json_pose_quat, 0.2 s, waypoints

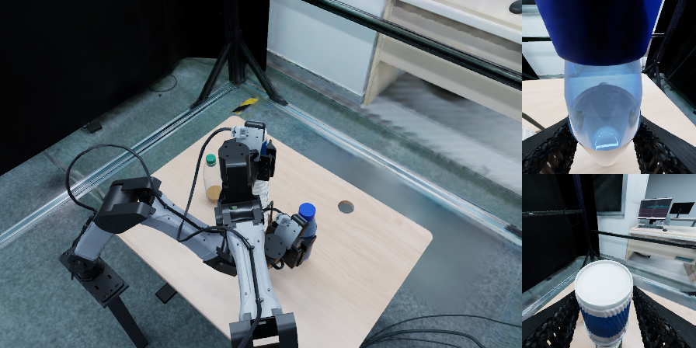R 393 68 359, 86 48 -18, 49 -87 0, 68. L 400 -88 137, 96 -10 -26, -11 -99 -1, 61. Camera -97 -363 1026, 49 41 -77, 65 -76 1
{"right": {"position": [0.393, 0.068, 0.359], "rotation": [0.161, -0.745, -0.193, -0.618], "gripper": 0.068}, "left": {"position": [0.400, -0.088, 0.137], "rotation": [0.031, 0.793, -0.045, 0.607], "gripper": 0.061}}

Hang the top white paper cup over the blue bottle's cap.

{"right": {"position": [0.398, 0.075, 0.362], "rotation": [0.165, -0.741, -0.194, -0.621], "gripper": 0.062}, "left": {"position": [0.398, -0.087, 0.121], "rotation": [0.039, 0.792, -0.039, 0.608], "gripper": 0.058}}
